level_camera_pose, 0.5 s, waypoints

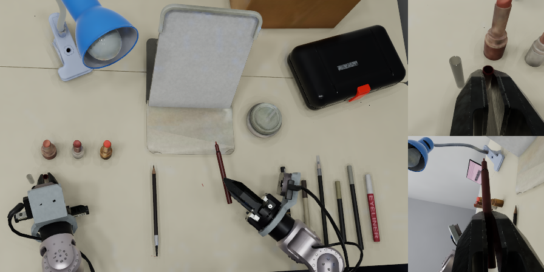R 230 785 166, -78 3 62, 19 96 20, 7. L -80 847 170, -25 43 87, 96 0 28, 8. Camera 874, 22 93 29, 97 -23 0
R558696292422503562519596520007 L480712293475543587596500528008

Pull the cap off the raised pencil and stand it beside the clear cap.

R556697291422501563514598516000 L480713292475543587596500528023
